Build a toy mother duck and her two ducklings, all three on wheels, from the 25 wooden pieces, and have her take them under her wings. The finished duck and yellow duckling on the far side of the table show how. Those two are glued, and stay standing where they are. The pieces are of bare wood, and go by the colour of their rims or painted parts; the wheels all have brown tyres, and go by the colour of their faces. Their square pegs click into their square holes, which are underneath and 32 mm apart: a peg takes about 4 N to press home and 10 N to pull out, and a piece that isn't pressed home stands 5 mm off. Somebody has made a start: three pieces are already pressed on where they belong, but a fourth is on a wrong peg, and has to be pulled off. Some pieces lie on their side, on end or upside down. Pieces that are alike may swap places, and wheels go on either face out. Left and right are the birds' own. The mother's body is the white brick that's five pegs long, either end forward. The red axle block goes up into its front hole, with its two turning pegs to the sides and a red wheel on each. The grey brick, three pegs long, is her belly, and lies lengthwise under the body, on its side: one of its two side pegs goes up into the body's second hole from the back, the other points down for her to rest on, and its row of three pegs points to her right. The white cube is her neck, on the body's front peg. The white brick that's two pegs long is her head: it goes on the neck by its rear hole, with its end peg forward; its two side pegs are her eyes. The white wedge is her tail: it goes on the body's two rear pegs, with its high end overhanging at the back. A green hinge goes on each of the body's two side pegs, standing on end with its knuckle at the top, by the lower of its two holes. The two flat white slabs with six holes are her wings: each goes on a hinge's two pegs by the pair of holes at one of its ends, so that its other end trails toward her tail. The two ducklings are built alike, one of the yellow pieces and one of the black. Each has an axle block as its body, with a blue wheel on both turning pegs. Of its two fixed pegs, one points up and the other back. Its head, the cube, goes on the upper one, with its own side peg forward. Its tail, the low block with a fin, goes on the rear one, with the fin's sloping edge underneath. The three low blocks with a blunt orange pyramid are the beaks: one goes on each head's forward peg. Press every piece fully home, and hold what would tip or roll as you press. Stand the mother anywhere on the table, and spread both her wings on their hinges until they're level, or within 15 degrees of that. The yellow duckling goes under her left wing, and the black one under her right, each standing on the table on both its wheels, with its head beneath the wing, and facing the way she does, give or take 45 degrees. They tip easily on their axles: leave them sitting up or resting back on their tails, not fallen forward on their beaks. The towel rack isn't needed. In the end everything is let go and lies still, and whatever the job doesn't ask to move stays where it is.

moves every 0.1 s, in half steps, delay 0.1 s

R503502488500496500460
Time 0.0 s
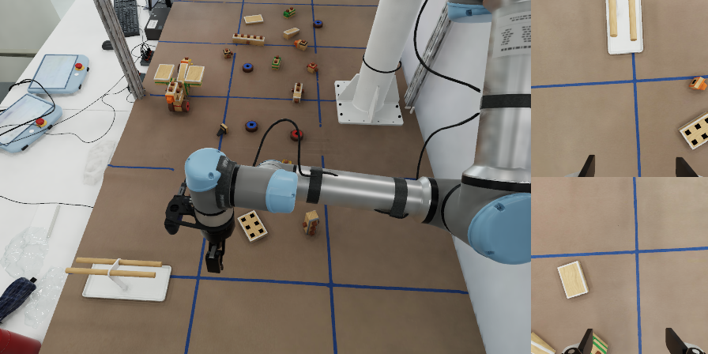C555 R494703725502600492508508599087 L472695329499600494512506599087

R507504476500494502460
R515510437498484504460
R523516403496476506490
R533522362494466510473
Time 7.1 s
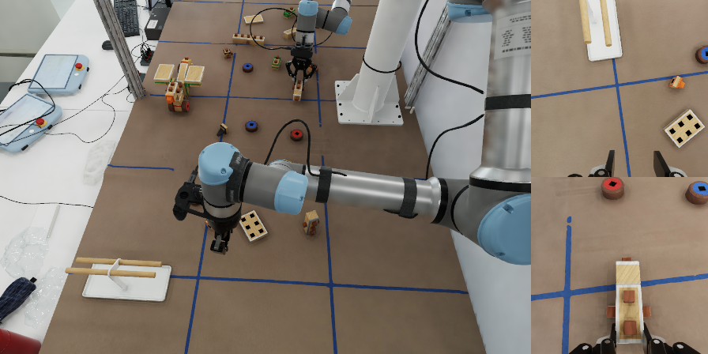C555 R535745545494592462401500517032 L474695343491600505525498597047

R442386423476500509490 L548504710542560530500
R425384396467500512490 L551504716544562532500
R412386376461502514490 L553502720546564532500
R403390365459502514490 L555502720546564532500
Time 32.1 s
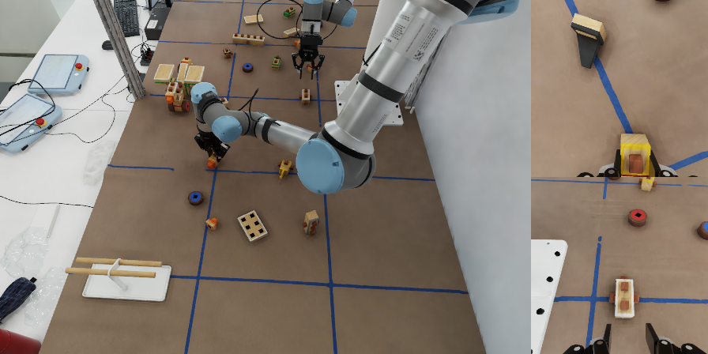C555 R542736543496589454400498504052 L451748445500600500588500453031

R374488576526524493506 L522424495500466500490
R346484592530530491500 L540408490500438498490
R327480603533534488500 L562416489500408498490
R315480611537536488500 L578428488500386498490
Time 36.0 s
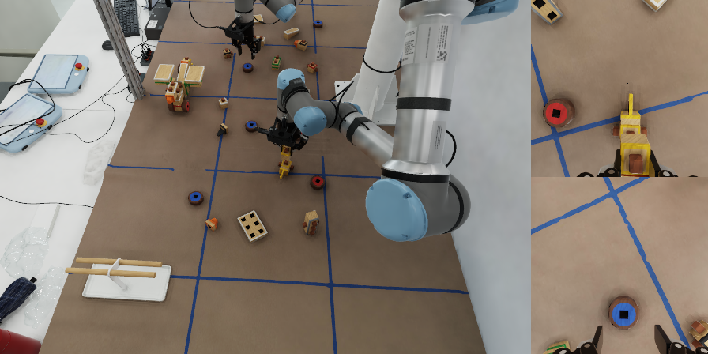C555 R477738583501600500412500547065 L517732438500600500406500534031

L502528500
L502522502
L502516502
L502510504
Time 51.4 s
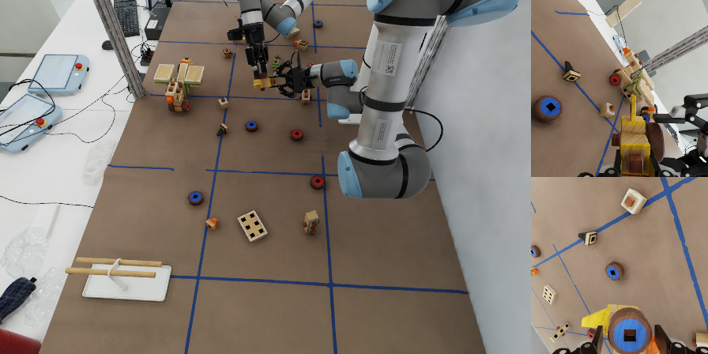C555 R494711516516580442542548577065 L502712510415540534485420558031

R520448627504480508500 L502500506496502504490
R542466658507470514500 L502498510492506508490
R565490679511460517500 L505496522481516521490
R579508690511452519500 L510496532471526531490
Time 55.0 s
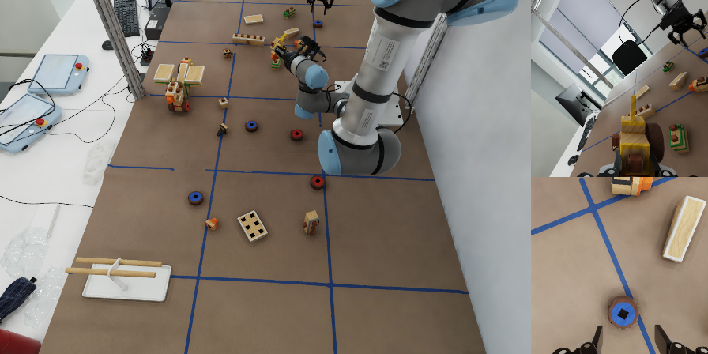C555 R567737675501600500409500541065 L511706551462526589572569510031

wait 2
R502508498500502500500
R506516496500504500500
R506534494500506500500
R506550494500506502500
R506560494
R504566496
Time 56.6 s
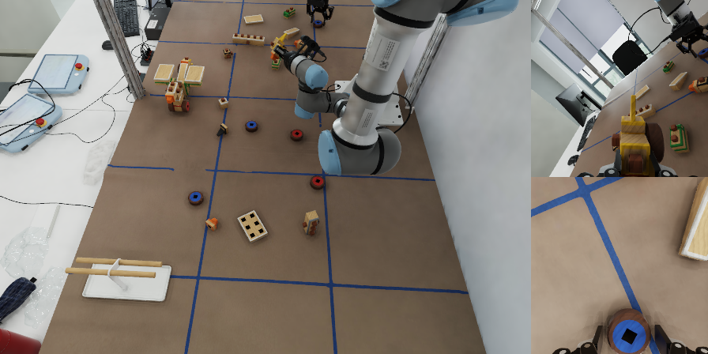C555 R568752674500600500410500544065 L511705551462526589572569510031

R500502500500502500460
R500500500500502500460
R500498500500502500460
hold
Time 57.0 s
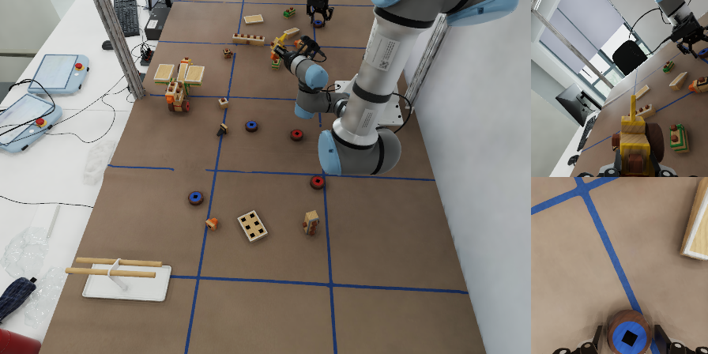C555 R568752674500600500410500544059 L511705551462526589572569510031

R500498500500500500460
R500494500500500500460
R500494502500500500460
R500494502
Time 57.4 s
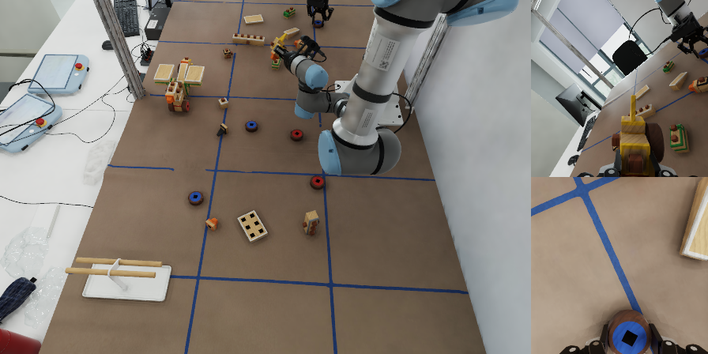C555 R568752674500600500410500545052 L511705551462526589572569510031

R500496502
R500496502
R500496502
R500496502
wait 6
R500496500
R500490500
R500468498
R498448498
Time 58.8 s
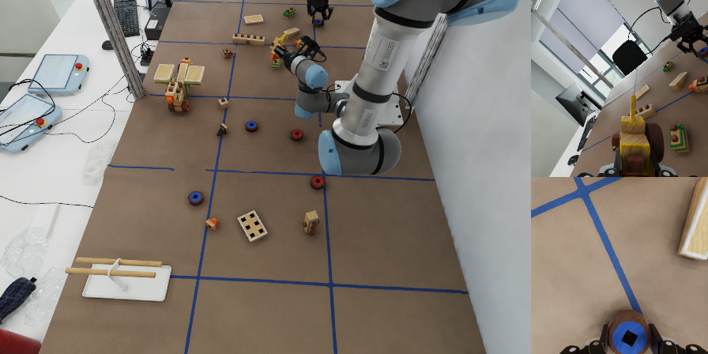C555 R568751674500600500410500545052 L511705551462526589572569510031

R487420481504508498490
R476398463508516496490
R457382430514528491490
R439372401519540487490
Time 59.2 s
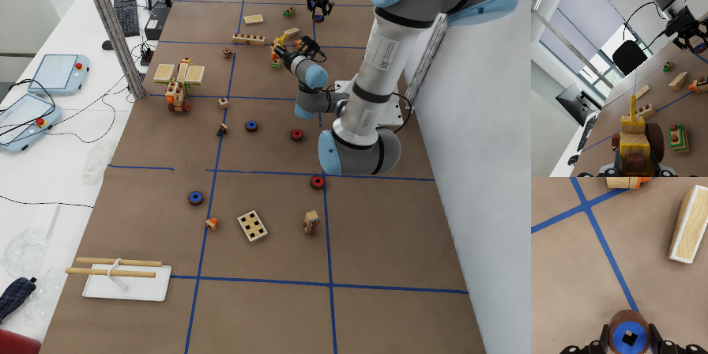C555 R566741671501600502412500548052 L511705551462526589572569510031

R424372374523552485490
R411374354527560483490
R404380342529566481490
R400384335531568480490
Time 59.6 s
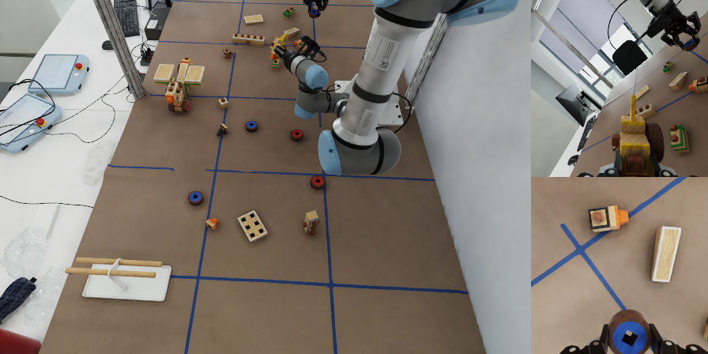C555 R558729659508599511422499563052 L511705551462526589572569510031

R396390329531570480490
R395394325533572480490
R393398321533574480490
R391404319533574480490
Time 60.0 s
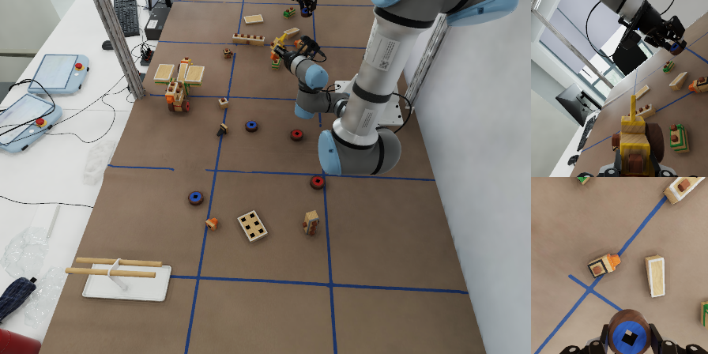C555 R544715636522595520446495584052 L511705551462526589572569510031

R391410315535576478490
R389416313535576478490
R387422309535576478490
R387428307537576478490
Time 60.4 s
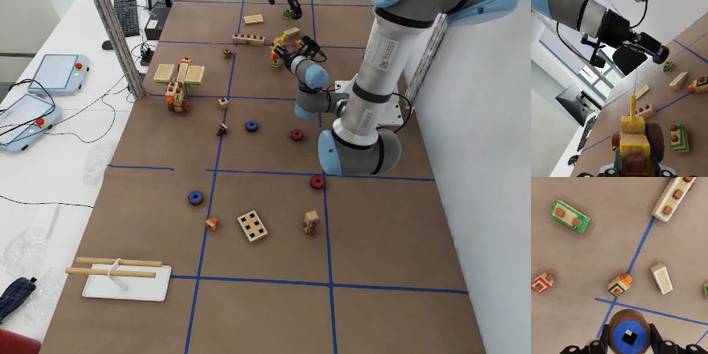C555 R533707617536590524471486595052 L511705551462526589572569510031

R384436305537578478490
R384442303537578478490
R384450303537578478490
R382456301537578478490
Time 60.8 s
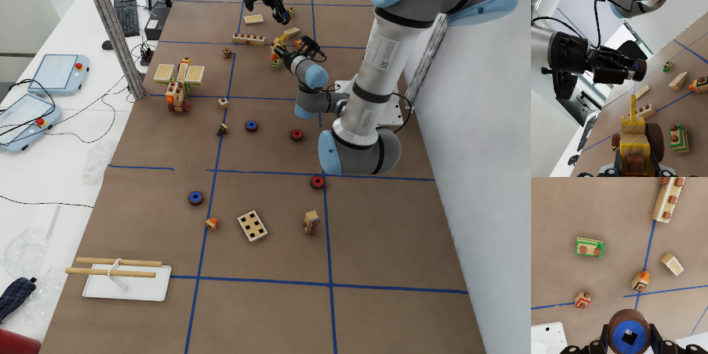C555 R519700594552582523500473596052 L511705551462526589572569510031

R391468311535576478490
R397478319533572480490
R422496344529562483490
R443510367525554485490
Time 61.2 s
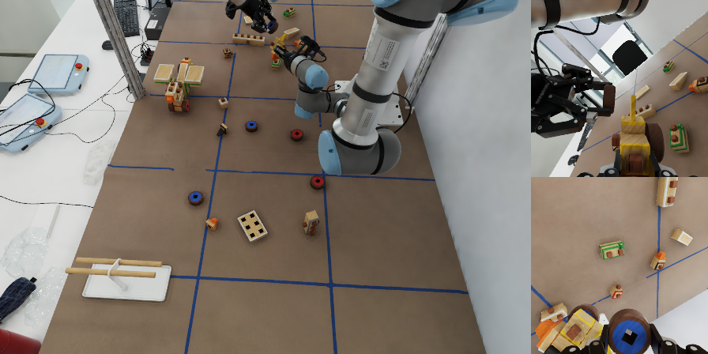C555 R504696569567573515528456585052 L511705551462526589572569510031

R473520407517538489490
R495526442512524493490
R506524468508514496490
R513520481504506498490
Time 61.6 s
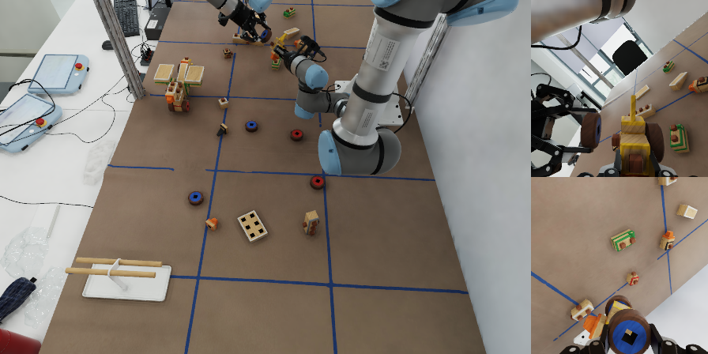C555 R501698560571569510539449577052 L511705551462526589572569510031

R512514489
R508508492
R506506496
R504504498
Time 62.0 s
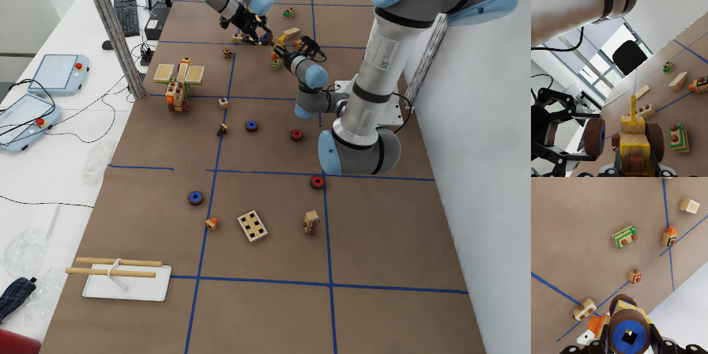C555 R502699558572569509540448576052 L511705551462526589572569510031

R504502498
R504502498
hold
hold
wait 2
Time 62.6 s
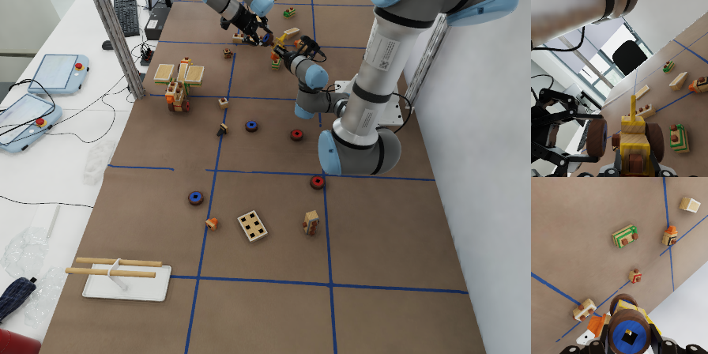C555 R502700558572569509540448576052 L511705551462526589572569510031

hold
R500502500
R500504500502502500490
R502504500
R502506500504504502490
R502508500506504502490
R504508500506504502490
R504508500506504502490
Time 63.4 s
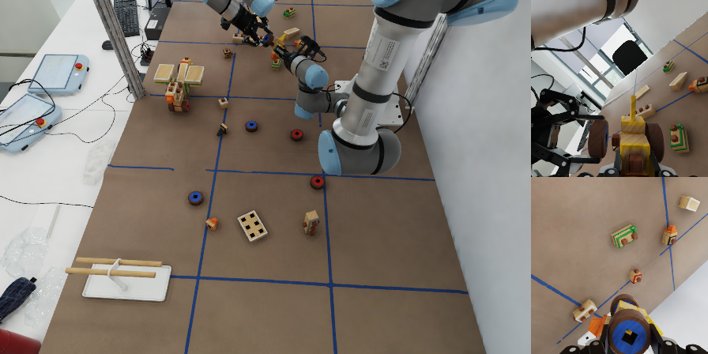C555 R503701558572569509541447574052 L511705551462526589572569510031

R504508500506504500490
R504506500
R504506500
R504506502
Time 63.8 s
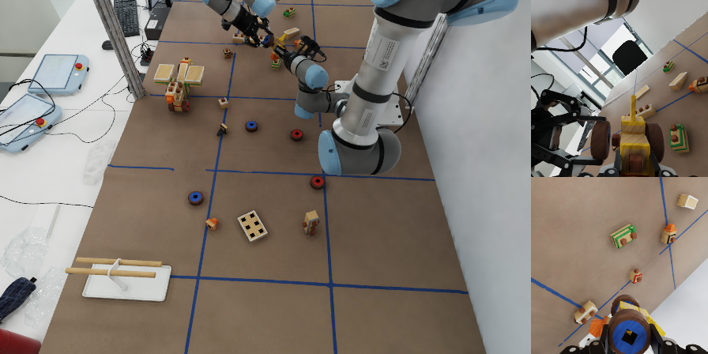C555 R503701557572569510542446573052 L511705551462526589572569510031

R504506502
R504506502
R504506502
R506506502
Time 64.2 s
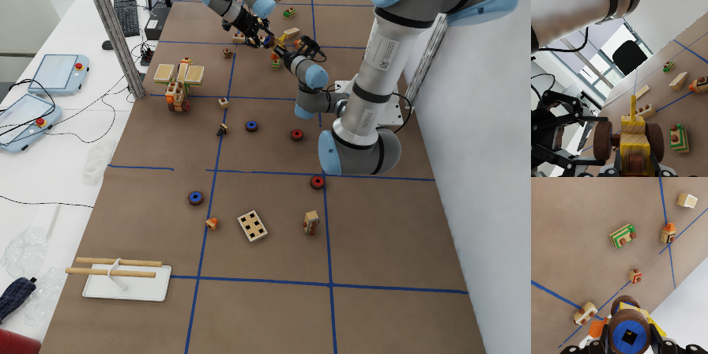C555 R504702558572569510542445572052 L511705551462526589572569510031

R506506500
R506504500
R506504500
R504504502
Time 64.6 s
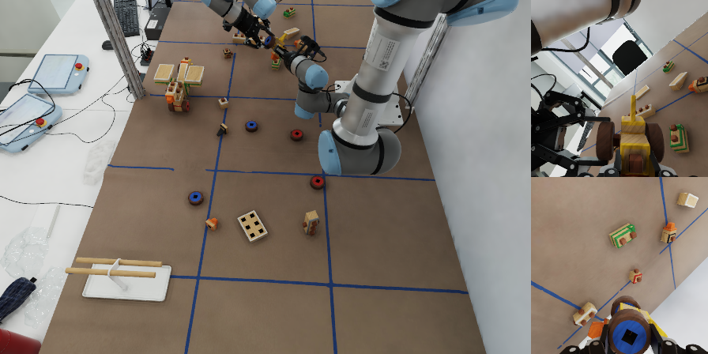C555 R504703558572569510542445572052 L511705551462526589572569510031

R504506502
R506506502
R506506502
R506506502498500500490
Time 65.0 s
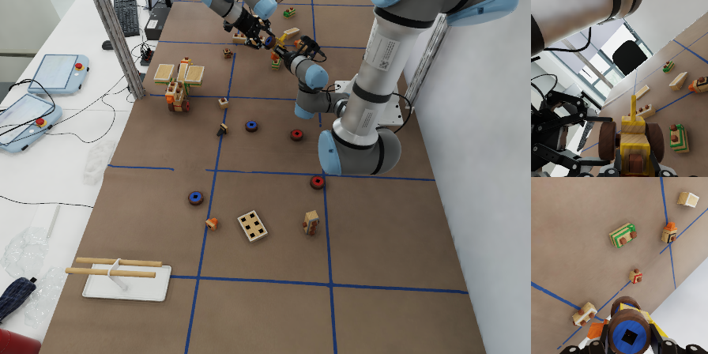C555 R505703558572569510542445572052 L511705551462526589572569510031

R506506502
R506506502
R504506502
R504504502
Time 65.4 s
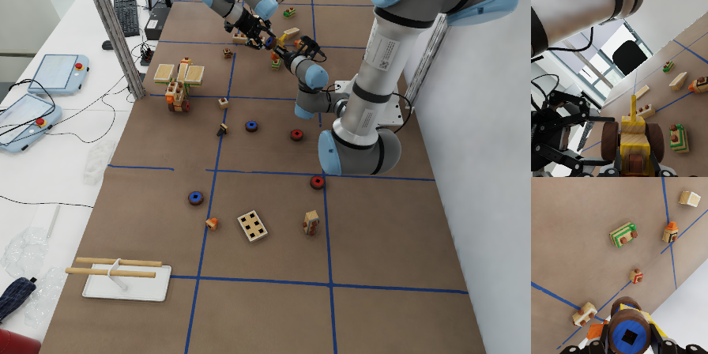C555 R506704558572569509542446573052 L511705551462526589572569510031

R504504502
R502502502
R502502500
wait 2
R500500500500500500514
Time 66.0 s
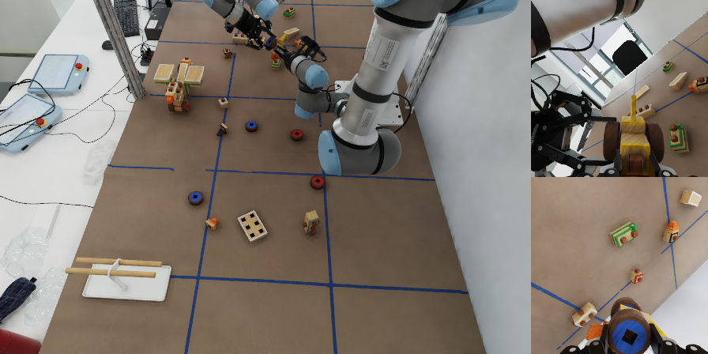C555 R506704558572569509542446573052 L511706551462526589572569510031

R500500500500500500514
R500500500500500500514
R500500500500500500514
R496496500500500500511
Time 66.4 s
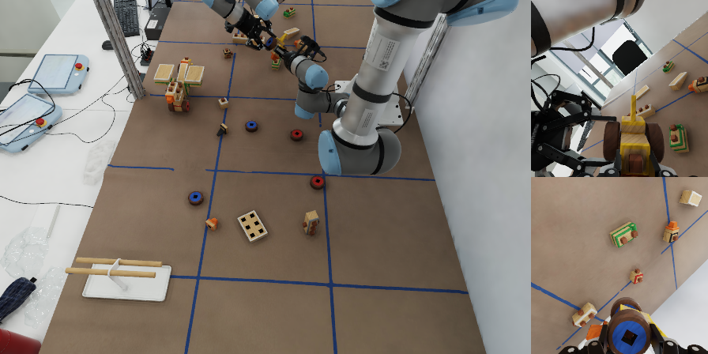C555 R506704558572569509542446573060 L511706551462526589572569510031

R492492498
R476478497
R460462494
R445446521500508510500
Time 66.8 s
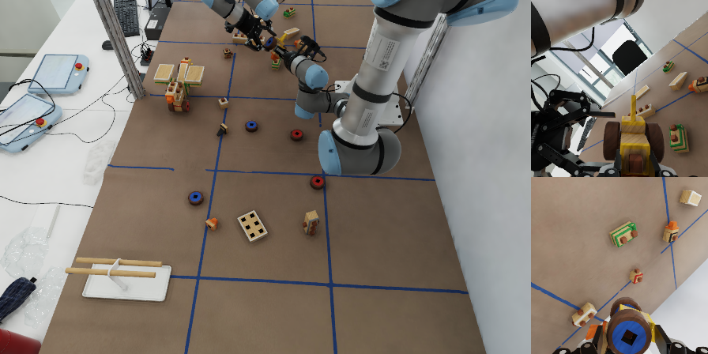C555 R506704558572569509542446573065 L511706551462526589572569510031

R436436547503516518500
R457450600502532532500 L498500500496500492490
R481466647502544542500 L496504500491500486490
R507486680500554548500 L490510500478496465490
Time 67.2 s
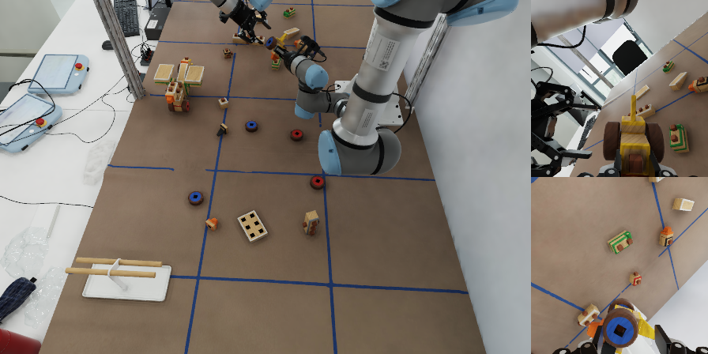C555 R499698563568573506550448569065 L511706551463527589572568510031

R526498697496560548500 L484516501469492447490
R533504685494558542500 L478524501458482428490
R534504667492552536500 L474528499450472412490
R528500629493542526500 L472530497445460405490
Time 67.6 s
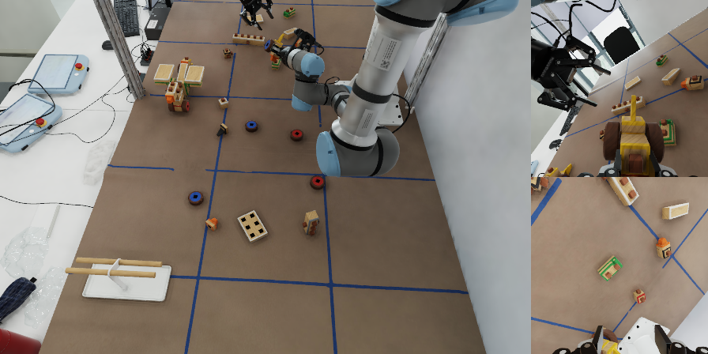C555 R501698585552585491573461555065 L509708552467544584584554505031

R523498595493532518500 L470528495441450401490
R513498561497520512500 L472526495441440401490
R506496536496512506500 L472524493441432403490
R501498520498506504500 L474522493443424407490
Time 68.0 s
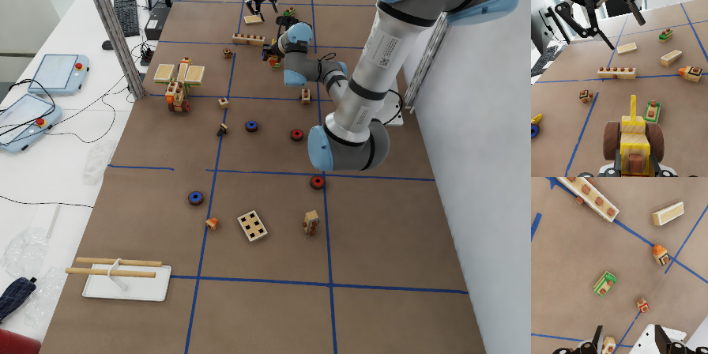C555 R504699598542589482584469545065 L506712552477573564597518513031

R498496510 L474518493444418413490
R498498504 L476518495444412419490
R498498502 L476518495444408423490
L476518497442404427490
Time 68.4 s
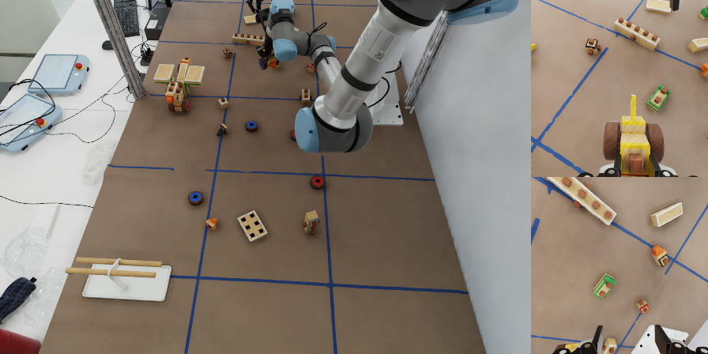C555 R504699600541589481585470543065 L502715551492592539589489544031

L478518497443402431490
L478520497443398437490
L478522499441396441490
L478534499441394445490
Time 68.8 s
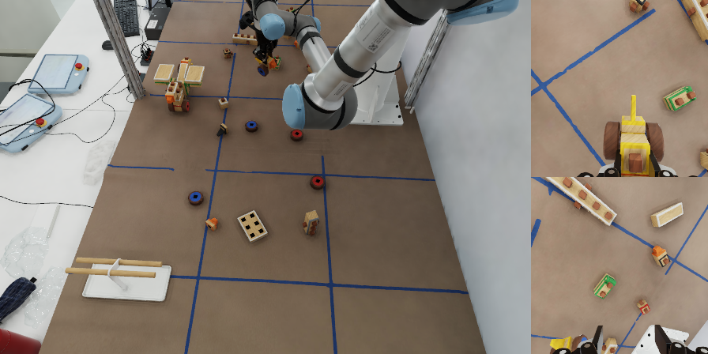C555 R504698600541589481585471543065 L500718551509598516559482578031

L478546501441394449490
L484558501452414460490
L488568501463434472490
L492564500477458483490
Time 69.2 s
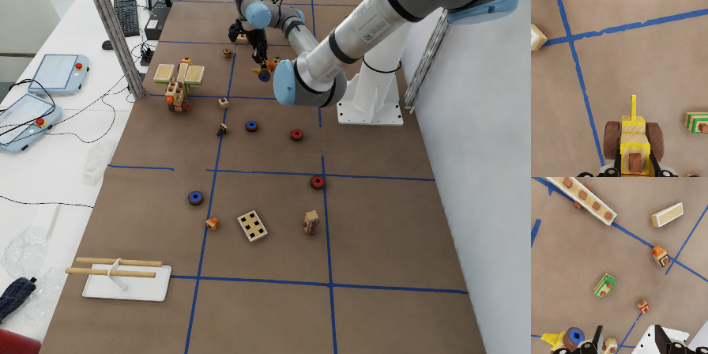C555 R504698600541589481585471543065 L497724551527596501519494598031

L496556500486476491490
L498540502494488494490
L500528502498494496490
L502518504
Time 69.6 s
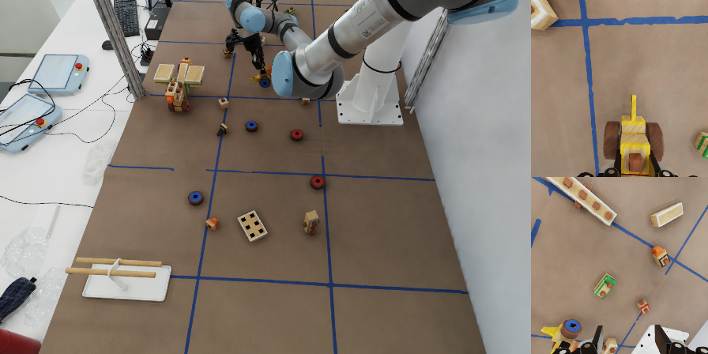C555 R504698600541589481585471543065 L496731550532595497505501600031

L504510504
L504506504
L504502504
L504500504
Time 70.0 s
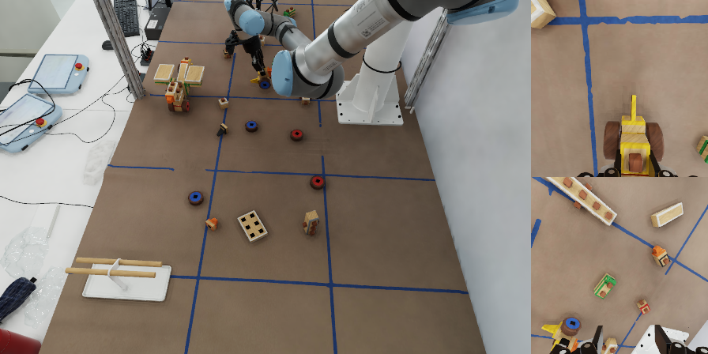C555 R504698600541589481585471543065 L496732550533595497505501600031

L504500504
L504500504
L504500504
hold
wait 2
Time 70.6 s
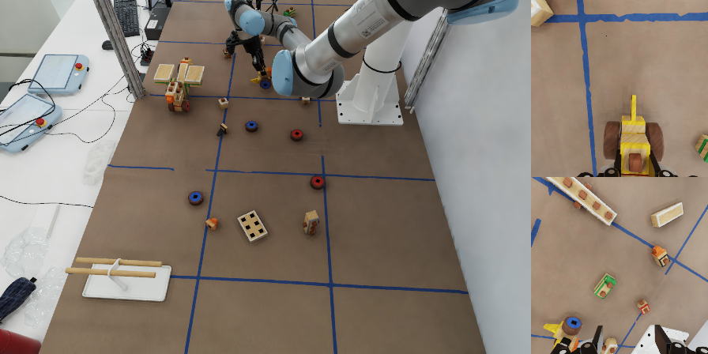C555 R504698600541589481585470543065 L496732551533594498505501600031

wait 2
L498504498
L498510498498502502490
L496516498
L498520498
L498522498
L498522498
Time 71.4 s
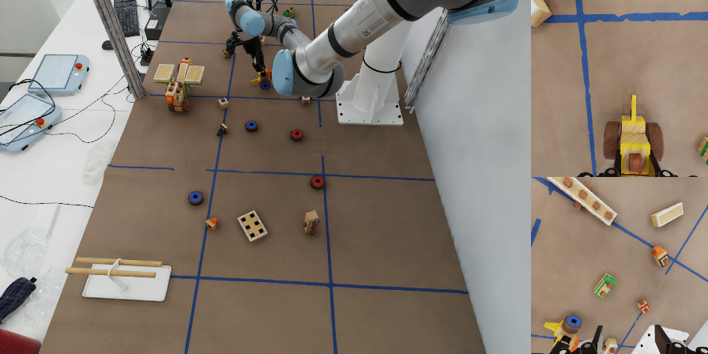C555 R504698600541589481585470543065 L496734551532595497505502600031

L498520498
L498518500
L500514500
L500510500
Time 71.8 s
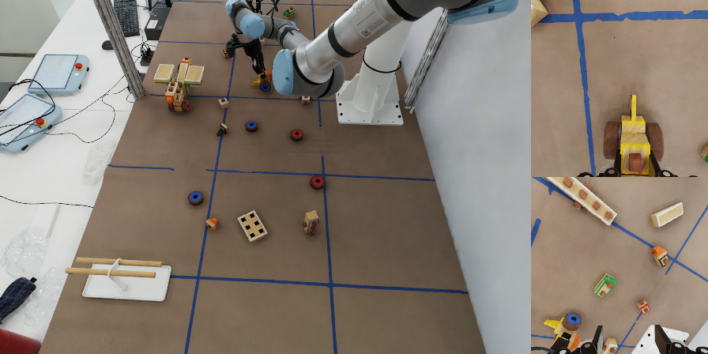C555 R504698600541589481585470543065 L496737551532595497505502600031

L500506500
hold
hold
hold
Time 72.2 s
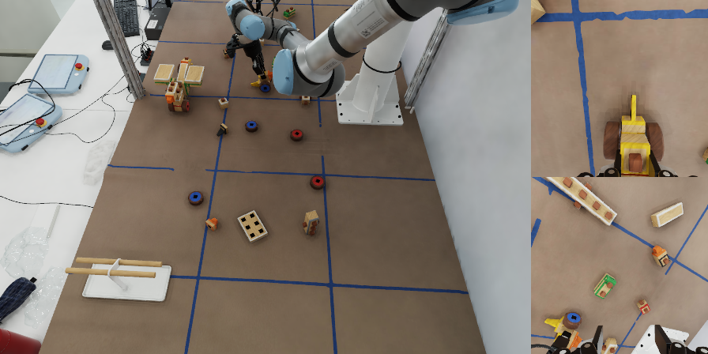C555 R504698600541589481585470543065 L496737551532595497505502600031

L500500498500500500514
L500500498500500500514
L500500498500500500514
L500500498500500500514
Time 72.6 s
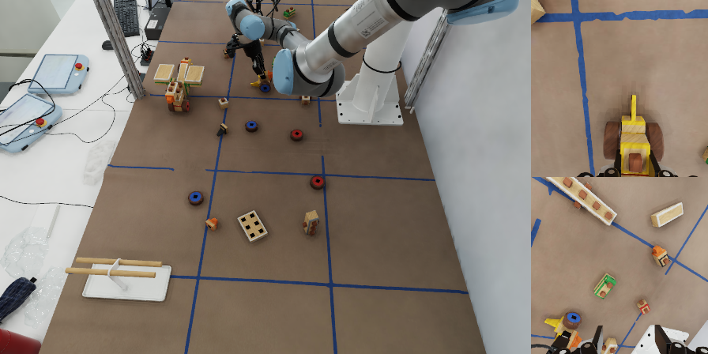C555 R504698600541589481585470543065 L496737551532595497505502600033

R502502502500492502480 L498496498500500500510
R506504504498484504480 L498494498
R518510509496460508480 L492482498
R529516513495438512490 L488470499
